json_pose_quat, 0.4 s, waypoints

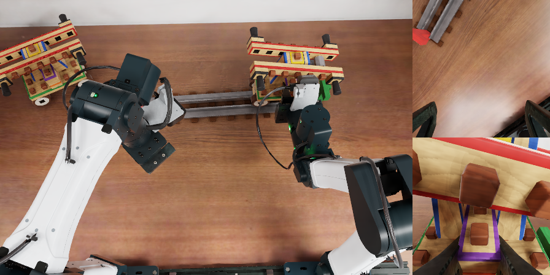R 447 -190 138, 97 4 -24, 3 -100 -1, 31. L 273 154 234, 14 -3 -99, -74 -67 -9, 91. Camera 31 29 898, 35 0 -94, -3 -100 -1
{"right": {"position": [0.447, -0.190, 0.138], "rotation": [0.016, -0.787, -0.010, -0.617], "gripper": 0.031}, "left": {"position": [0.273, 0.154, 0.234], "rotation": [0.016, -0.910, 0.408, -0.071], "gripper": 0.091}}

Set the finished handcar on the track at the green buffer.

{"right": {"position": [0.442, -0.191, 0.128], "rotation": [0.013, -0.795, -0.012, -0.606], "gripper": 0.000}, "left": {"position": [0.273, 0.154, 0.235]}}
